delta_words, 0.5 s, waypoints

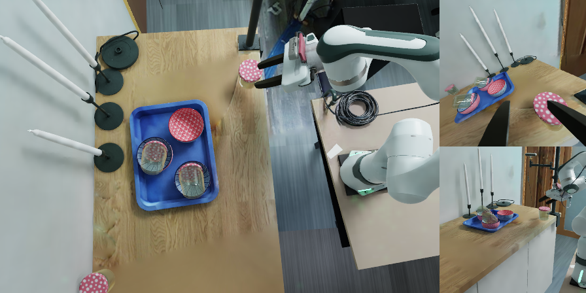R 134 860 404, -84 54 -5, 18 36 91, 79. Camera 1020, 0 98 19, 100 0 0

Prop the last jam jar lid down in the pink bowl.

R right 60 down 51 away 48 tipaway 23 ccw 5 tipleft 17 open 1
